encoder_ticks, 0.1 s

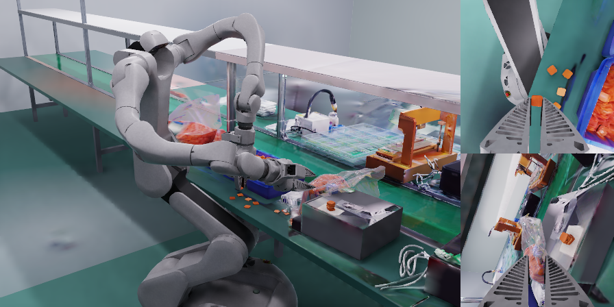R joints -49 -50 -26 -70 106 -62 9, 650 -154 218, 49 78 -39, 12 -51 -85, 31. L joints -34 6 140 -106 -3 -22 -38, 348 7 91, -6 0 -100, 27 96 -1, 20. Camera 908 -1672 869, -32 88 -34, 94 34 0
1489,1478,1755,1248,3251,1345,2155,31,1662,2122,3643,837,2011,1801,1620,20

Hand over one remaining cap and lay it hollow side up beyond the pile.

1416,1476,1785,1240,3320,1362,2162,33,1659,2129,3625,906,1780,1863,1513,18
